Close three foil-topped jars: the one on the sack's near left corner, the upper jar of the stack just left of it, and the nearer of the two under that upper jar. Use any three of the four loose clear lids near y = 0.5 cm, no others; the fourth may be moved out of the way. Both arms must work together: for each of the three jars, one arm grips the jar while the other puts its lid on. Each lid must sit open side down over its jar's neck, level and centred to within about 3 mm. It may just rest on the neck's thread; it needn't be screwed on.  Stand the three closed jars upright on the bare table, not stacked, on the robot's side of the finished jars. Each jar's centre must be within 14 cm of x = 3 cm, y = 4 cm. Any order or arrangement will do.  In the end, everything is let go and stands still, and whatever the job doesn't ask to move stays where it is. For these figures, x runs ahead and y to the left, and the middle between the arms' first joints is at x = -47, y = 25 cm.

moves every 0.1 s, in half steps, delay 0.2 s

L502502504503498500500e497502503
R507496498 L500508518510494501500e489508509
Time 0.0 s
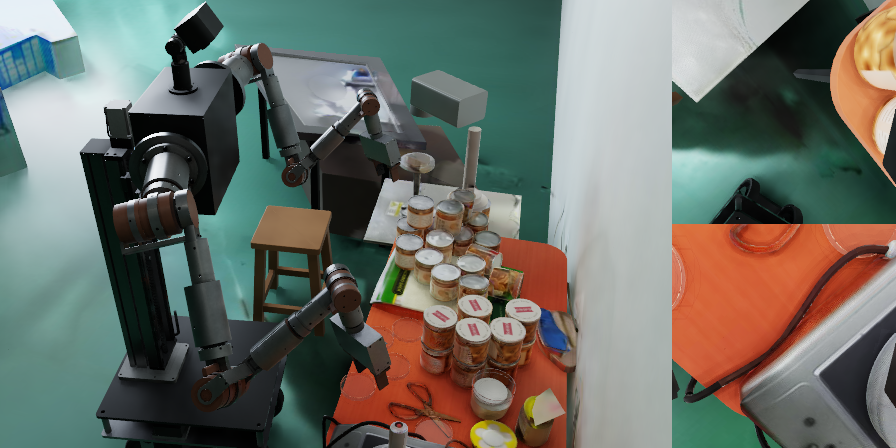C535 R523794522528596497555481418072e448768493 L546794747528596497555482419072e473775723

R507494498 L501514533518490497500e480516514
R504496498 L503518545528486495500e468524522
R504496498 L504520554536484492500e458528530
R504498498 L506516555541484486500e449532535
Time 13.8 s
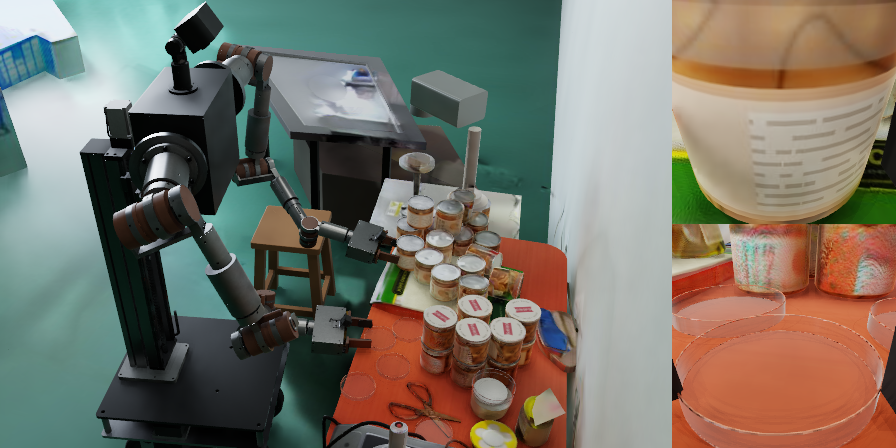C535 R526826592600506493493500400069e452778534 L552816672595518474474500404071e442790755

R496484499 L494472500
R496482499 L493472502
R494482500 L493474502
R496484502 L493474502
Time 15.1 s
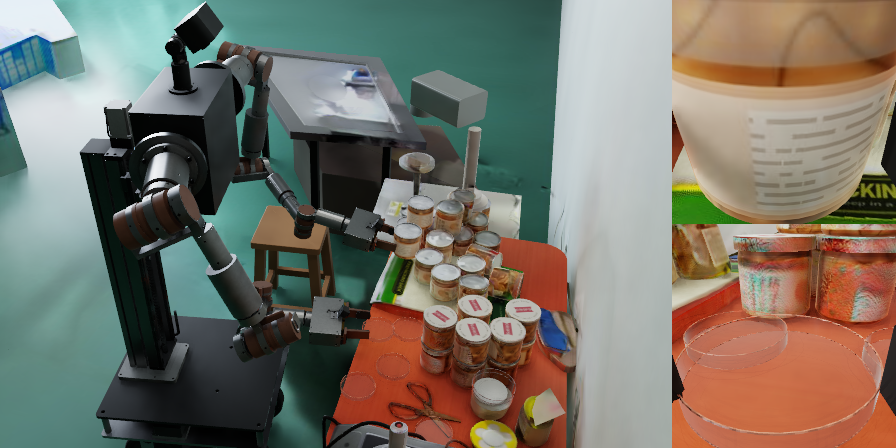C535 R526818594600504495495498400069e455776530 L550806672595518474473499404071e438790756

R555392555457470458500e553464485
R552374566446468449500e561454481
R541366575437470438500e567446481
R523368581431470430500e568438479
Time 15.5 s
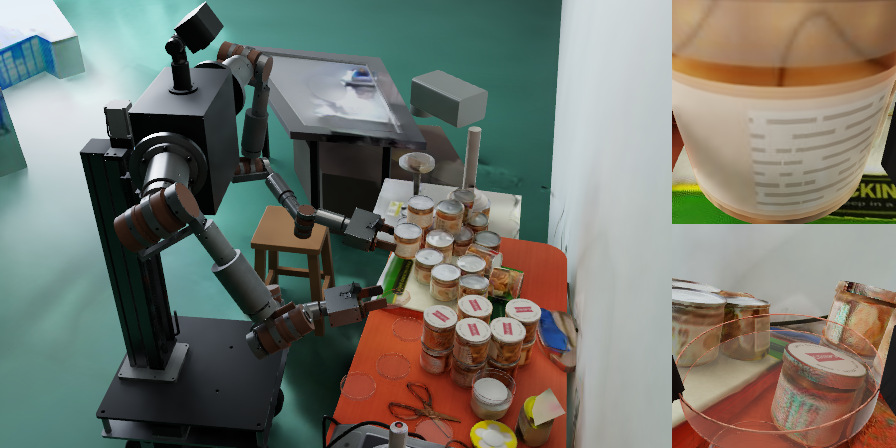C535 R536798604596479517511469405069e464770527 L550806672595518474473499404071e438790756

R505374580426474423500e569428475
R489388577424478414500e567418474
R476412571424480408500e565414474
R467440556423484405500e559408471
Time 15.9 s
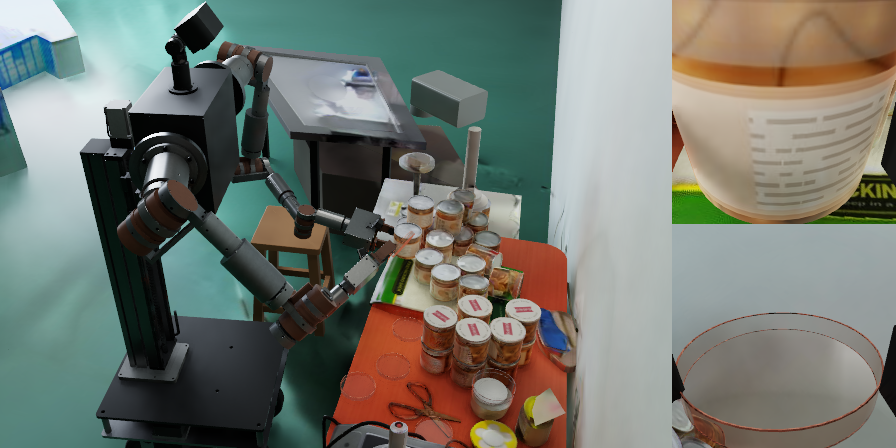C535 R539771622568453556496421438069e478756522 L550806672595518474473499404071e438790756

R468464541427486401500e552406471
R474486525433488403500e542410476
R484504507439490405500e535410475
R492516491447490412500e527418478
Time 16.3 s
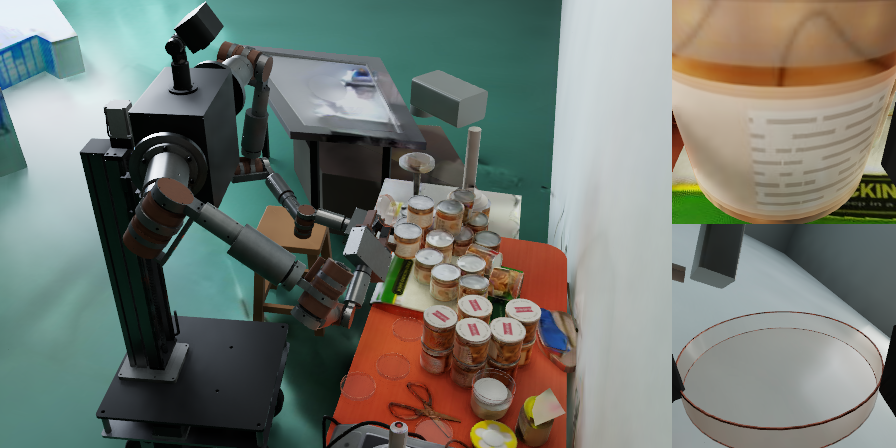C535 R531760634525461589439423483069e490738517 L550806672595518474473499404071e438790756

R504522480453492420500e521424479
R511522475462492431500e513436482
R515520473469492441500e510446485
R515514476477494459500e505460488
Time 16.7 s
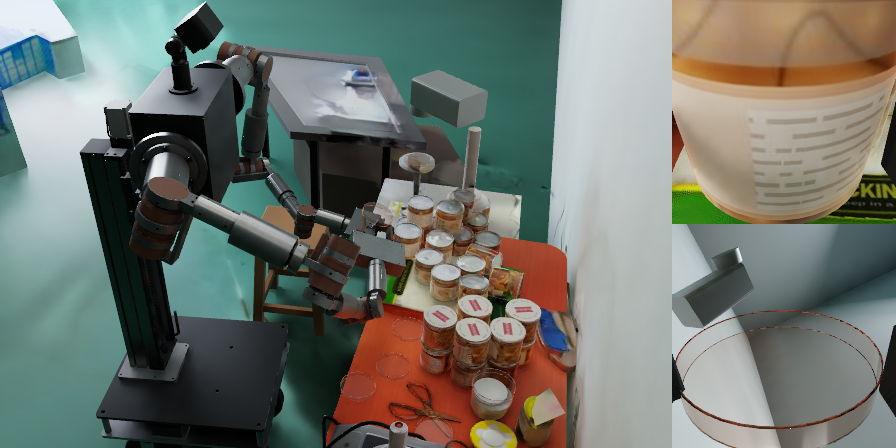C535 R529765632501491600404473499068e496721512 L550806672595518474473499404071e438790756

R509506487487498478500e502478491
R504502495495500490500e501490496
hold
hold
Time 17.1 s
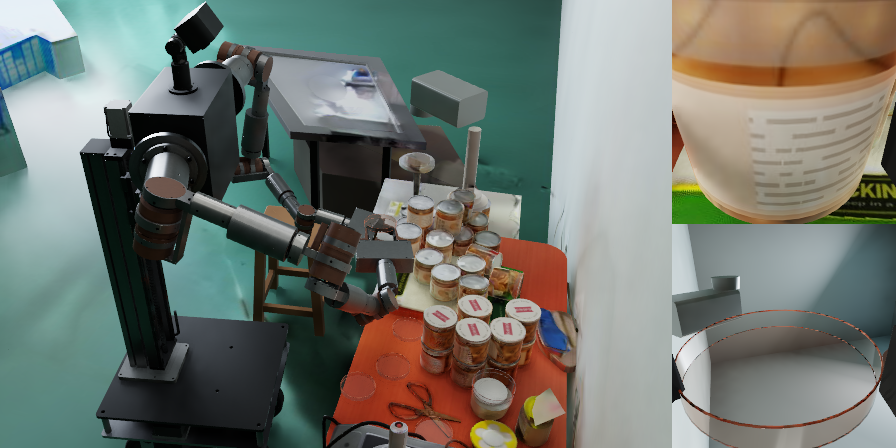C535 R532768628498505600400499498068e497714510 L550806672595518474473499404071e438790756

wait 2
L491490495501508498490e507498522
L463470479501528498490e525494572
L432460468500544500490e538486606
L437474475502538501490e531484587
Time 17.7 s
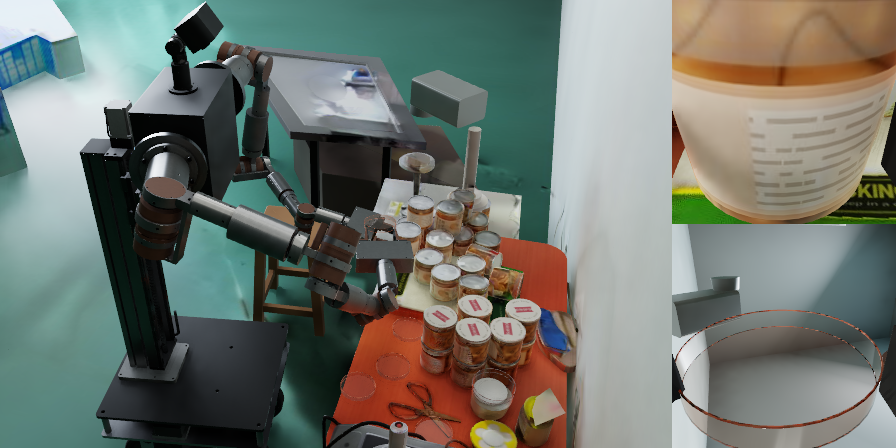C535 R532768628498506600400499498068e497714510 L548803671593518469469500405071e439790760

L470496492502516501490e514490541
L496498502
hold
hold
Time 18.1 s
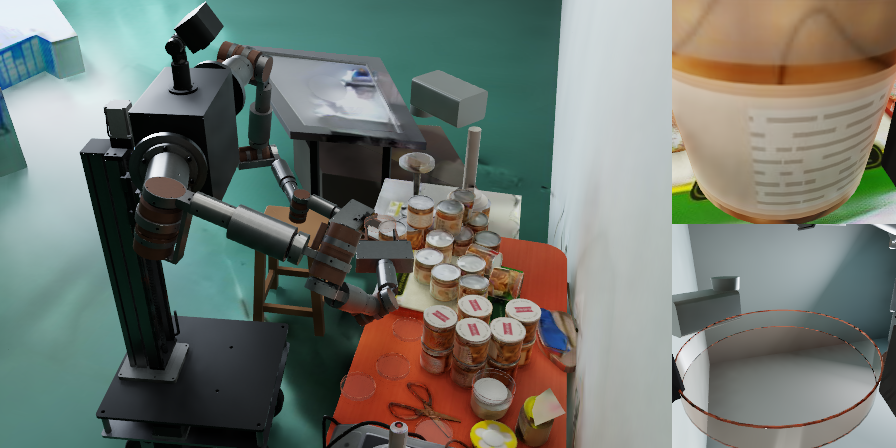C535 R532768628498506600400499498068e497714510 L538799667585518451450500414071e445787774

hold
L498486477498512499490e528494508
L493456428495538496490e590478524
L481432394495562496490e652452541
L467426400500570497490e677426546
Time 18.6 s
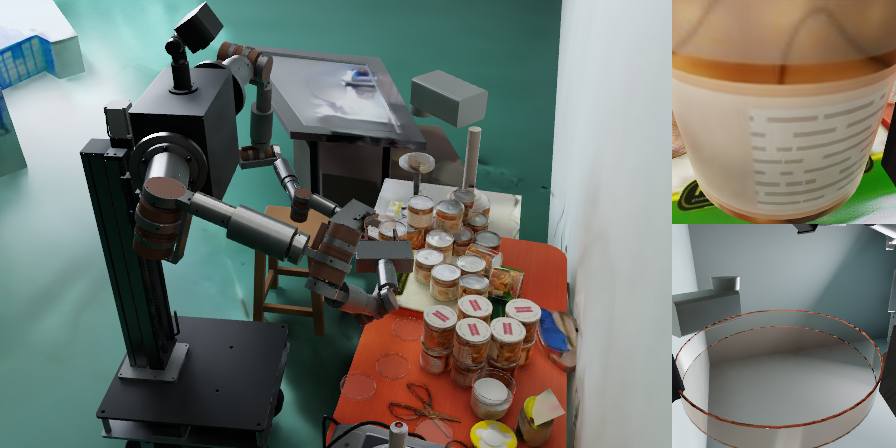C535 R532768628498506600400499498068e497714510 L538797663581517444443499418071e450785776

L460446436507560498490e651416542
L474466472507538498490e599434529
L492486493503514500490e539470513
L503496500
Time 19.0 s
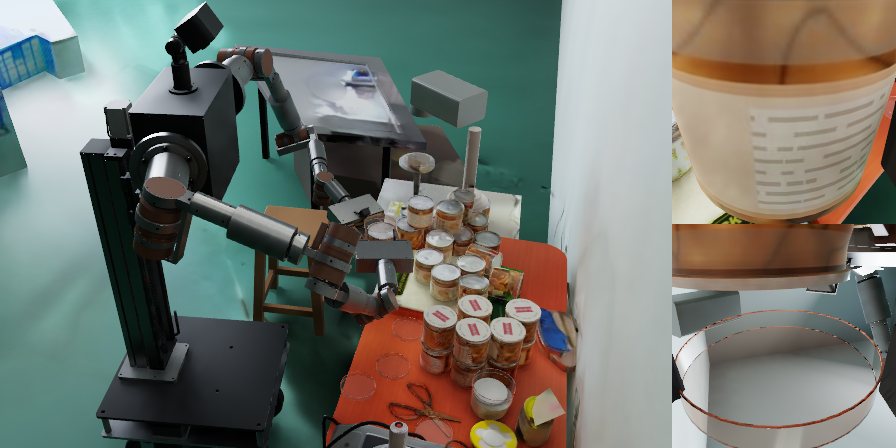C535 R532768628498506600400499498068e497714510 L531784645548517414413500451071e479773784

hold
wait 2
R500502500502500501509
R500506503
R502506504
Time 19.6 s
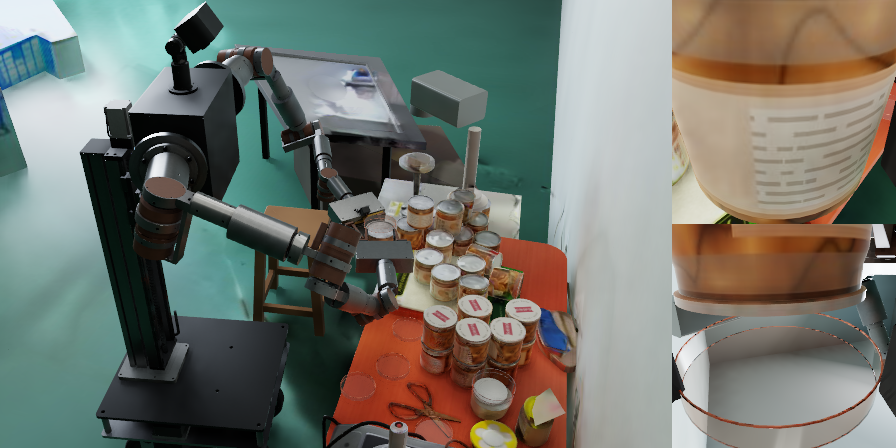C535 R532768628498506600400499498068e497714510 L530783644545518413411500454071e484770785

R502508504
R500506503
R500506503502500501500
R500504503
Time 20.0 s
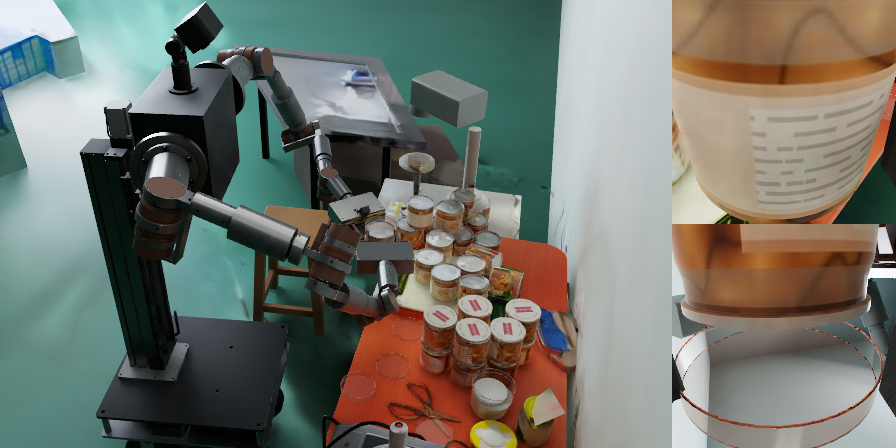C535 R533769628498506600400499498069e497715511 L530783644545518413411500454071e484770785

R499504502
R499504502
R500504503503500500500
R500504503
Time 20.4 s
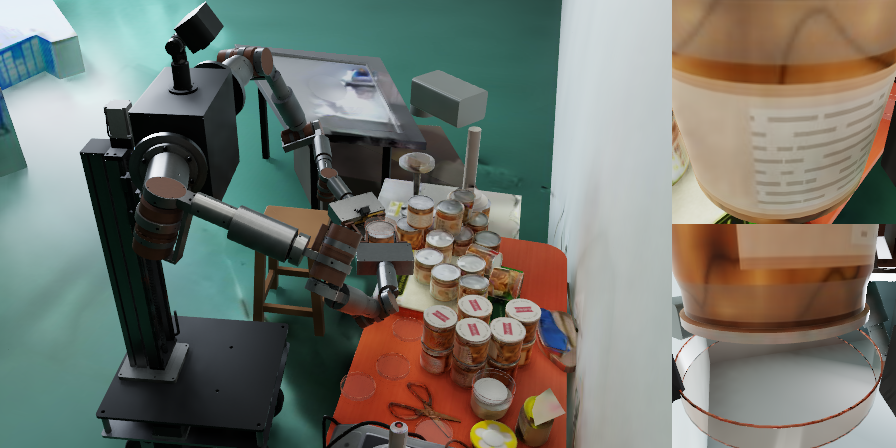C535 R533770629498505600400499498069e497716511 L530783644545518413411500454071e484770785

R500506503
R500506503
R500506503
R500504503
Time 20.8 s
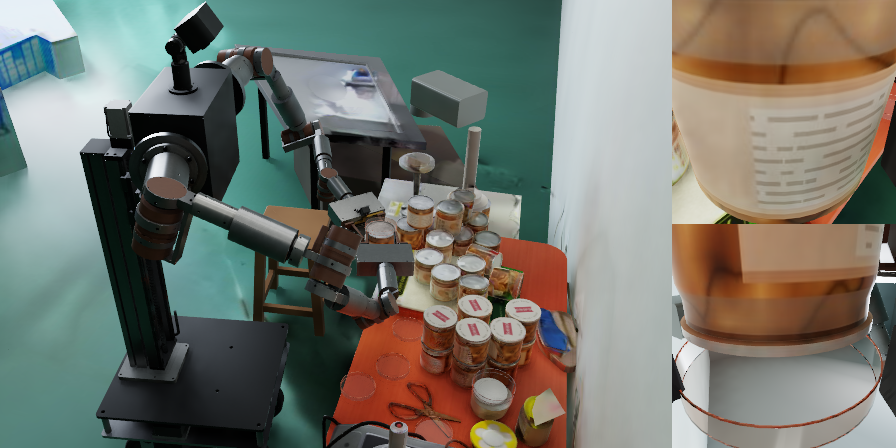C535 R533771629498504600400499498069e497717512 L530783644545518413411500454071e484770785

R500504503502500501500
R500504503
hold
hold
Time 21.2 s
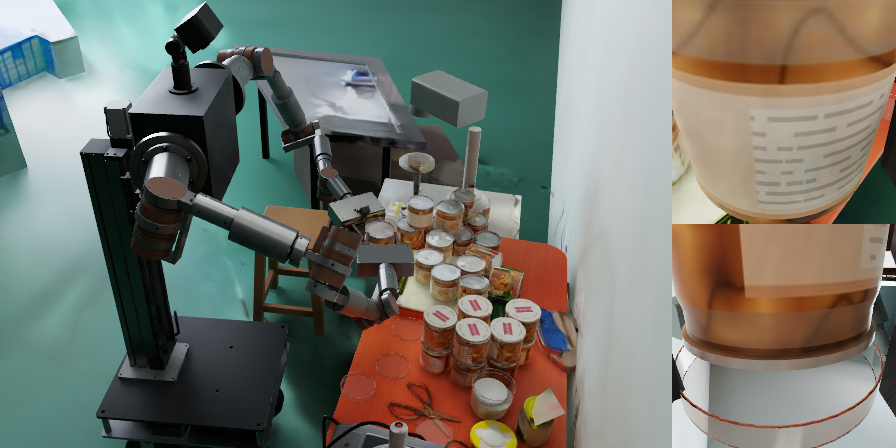C535 R533772630498504600400499498069e497718513 L530783644545518413411500454071e484770785

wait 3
R500502503
R500502506
hold
hold
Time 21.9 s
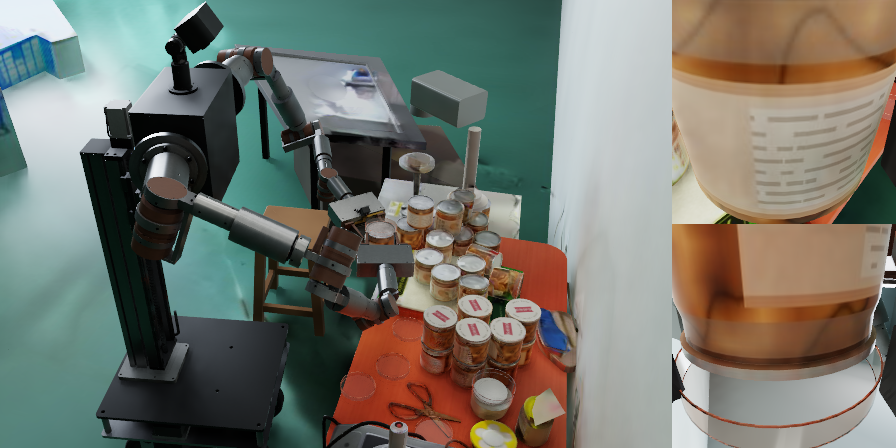C535 R533772630498504600400499498069e497719513 L530783644545518413411500454071e484770785

hold
hold
R500500500502500501514
hold
hold
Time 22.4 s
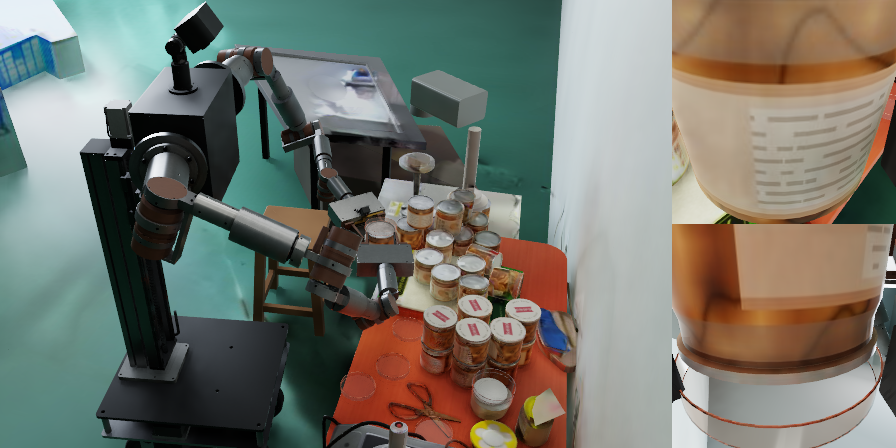C535 R533772631498503600400499498069e497719514 L530783644545518413411500454071e484770785

hold
hold
hold
hold
